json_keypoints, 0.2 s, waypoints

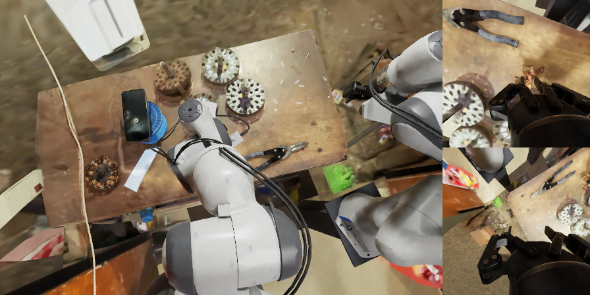R 325 -304 290, 0 0 -100, 62 78 0, 87. L 430 119 31, -14 -10 -98, -20 98 -7, 33. Camera 241 167 1133, 15 -6 -99, -39 -92 0
{"right": {"points": [324.7, -303.6, 409.9, 291.7, -345.4, 289.9, 357.8, -261.8, 289.9]}, "left": {"points": [447.0, 131.3, 149.2, 424.5, 144.6, 29.1, 435.2, 92.9, 33.0]}}

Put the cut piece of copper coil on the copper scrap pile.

{"right": {"points": [324.7, -303.6, 409.9, 291.8, -345.2, 289.9, 357.7, -262.0, 289.9]}, "left": {"points": [447.3, 131.0, 170.2, 424.7, 144.6, 50.1, 435.4, 92.4, 54.1]}}
